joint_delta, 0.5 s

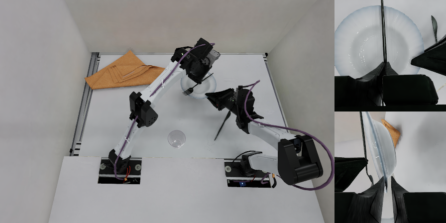R joints 16 69 26 25 -18 84, 325 -126 155, 79 54 -31, -26 -17 -95, 10. L joints -44 134 149 -70 3 0, 378 -79 196, 36 -44 -82, -72 -69 5, 5. Camera -173 49 929, 46 3 -89, 2 -100 -2

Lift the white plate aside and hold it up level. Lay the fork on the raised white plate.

R499503500506498503490 L500464454550468499495
